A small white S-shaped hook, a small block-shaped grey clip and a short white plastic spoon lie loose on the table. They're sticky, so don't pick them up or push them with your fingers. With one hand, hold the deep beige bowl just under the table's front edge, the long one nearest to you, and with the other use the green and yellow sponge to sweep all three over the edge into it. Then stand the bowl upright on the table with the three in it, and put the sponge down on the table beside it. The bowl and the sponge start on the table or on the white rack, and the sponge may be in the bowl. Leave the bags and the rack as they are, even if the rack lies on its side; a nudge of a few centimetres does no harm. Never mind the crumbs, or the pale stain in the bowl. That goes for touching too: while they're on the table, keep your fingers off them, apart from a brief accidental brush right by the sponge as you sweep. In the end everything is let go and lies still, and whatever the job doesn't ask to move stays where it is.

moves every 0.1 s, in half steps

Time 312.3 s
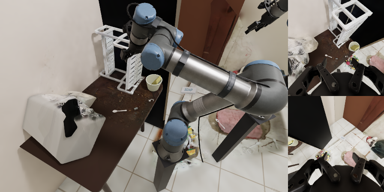C547 R682624514481588544592500540088 L487623431481589542590499543087

L499506506
L497524521498498497500
L498550544496498493500
L502576570492496491500
L516600592490496492500
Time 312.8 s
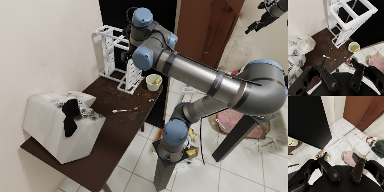C547 R682624514481588544592500540088 L487633440484591539589497545087

L535622610490494492500
L561638620488494493500
L585650621490492495500
L609654615490492499500
L628652599494492502500
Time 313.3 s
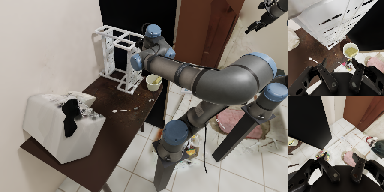C547 R682624514481588544592500540088 L504666467485594531587497550087

L639642580495492503500
L635628556497492502500
L621606537499494503500
L594580521501496502500
L560550509
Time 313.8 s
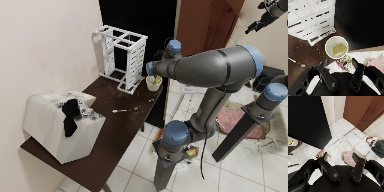C547 R682624514481588544592500540088 L531691477482594529584499554087

L525522503
L507506500
hold
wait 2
L494506506493490497500
L490512514487478491500
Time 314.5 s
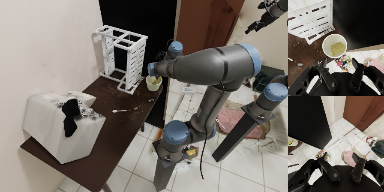C547 R682624514481588544592500540088 L533693478482595526582500557087

L486516519484472486500
L486516519483472485500
L486516519483472485500
L486516519483472485500
L486518516486476485500
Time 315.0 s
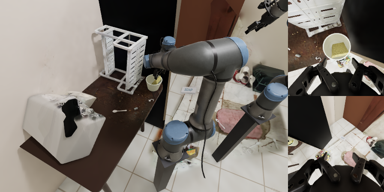C547 R682624514481588544592500540088 L530697482490599509567500574087

L488520515489478486500
L490522514490480488500
L490522514490480488500
L490524511494486490500
L493528507495490492500
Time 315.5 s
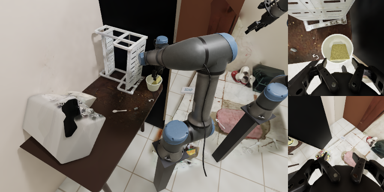C547 R682624514481588544592500540088 L528702485498600501556500583087

L497528502497494495500
L497528499498496497500
L496526498
L498522497
L499516498
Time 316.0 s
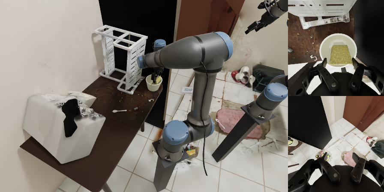C547 R682624514481588544592500540088 L527708484500600500554500584087

L500508500
L500504500
L500502500500500500460
L500502500500500500460
L500502500500500500460
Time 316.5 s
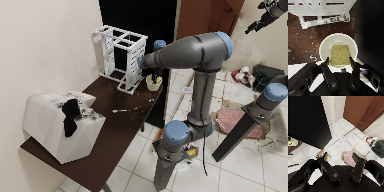C547 R682624514481588544592500540088 L527709484500600500554500584067

L500500500500500500460
L500500500500500500460
L500500500500500500460
L500500500500500500460
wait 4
L502488499
L503476498
